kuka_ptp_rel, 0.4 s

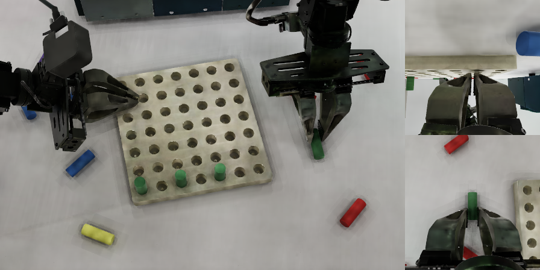R joints 18 39 6 8 70 4, 317 -143 21, -46 -3 -89, -16 99 6, 12. L joints -1 39 34 -92 55 159, 361 106 27, 17 -82 -55, 98 20 0, 2. Camera -1 5 702, 42 0 -91, 0 -100 0

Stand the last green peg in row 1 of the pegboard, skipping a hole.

R: PTP_REL {A1 -1.16, A2 -8.08, A3 8.78, A4 4.60, A5 -8.63, A6 -17.63}
R: GRIP(0.0)
L: PTP_REL {A1 0.08, A2 0.10, A3 -0.36, A4 0.74, A5 0.18, A6 -0.72}
L: GRIP(1.8)
